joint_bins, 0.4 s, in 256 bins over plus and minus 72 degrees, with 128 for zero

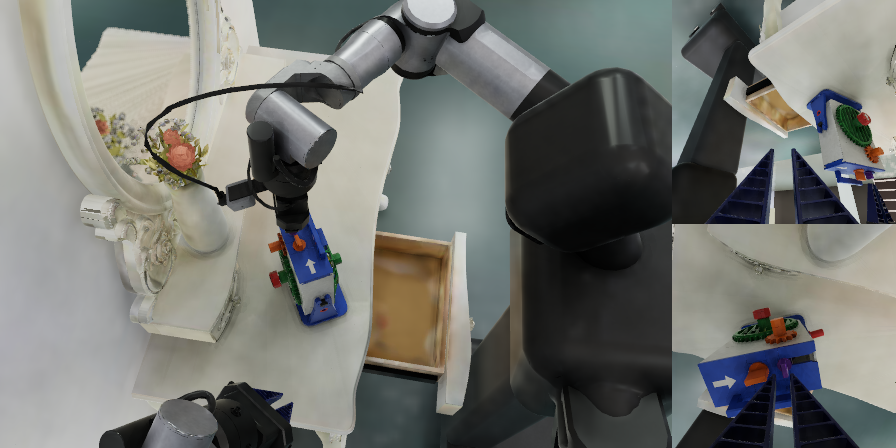R joints -99 -56 76 -89 -97 85 -51, 432 -146 251, 12 3 -99, 31 -95 1, 16. L joints -87 64 -75 -68 129 89 9, 387 170 250, -27 -42 -87, 84 -54 0, 20. Camera 280 334 1124, 7 -49 -87, -99 -14 0

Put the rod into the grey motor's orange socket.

131 127 128 126 130 125 114 38 128 128 128 128 128 128 128 50
